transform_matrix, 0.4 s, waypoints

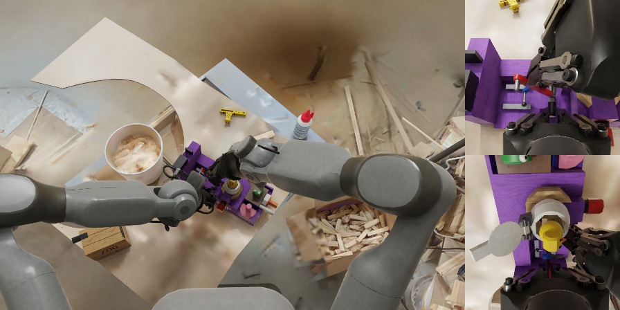R 516 15 85, 28 45 -85, -85 53 0, 6. L 482 2 22, 44 -24 -86, -53 -85 -3, 12. Camera 70 -43 1113, 44 -2 -90, -3 -100 1
right matrix: -0.453 -0.845 0.284 0.516 -0.715 0.535 0.450 0.015 -0.532 0.000 -0.847 0.085; gripper: 0.006
left matrix: 0.725 -0.529 0.441 0.482 -0.471 -0.848 -0.243 0.002 0.503 -0.031 -0.864 0.022; gripper: 0.012

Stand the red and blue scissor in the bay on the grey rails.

right matrix: -0.453 -0.845 0.285 0.516 -0.715 0.535 0.449 0.015 -0.532 0.000 -0.847 0.084; gripper: 0.000
left matrix: 0.727 -0.529 0.439 0.474 -0.472 -0.848 -0.240 0.007 0.499 -0.033 -0.866 0.022; gripper: 0.000
